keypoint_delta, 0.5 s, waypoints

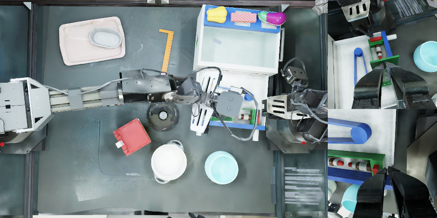R 339 759 29, -25 97 -6, 96 24 -11, 0. L 187 650 32, 76 61 -21, -26 0 -96, 0. Camera 861, 3 100 6, 100 -3 0

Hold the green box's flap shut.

R500500499498499499498499500 L549567495498501499498501499
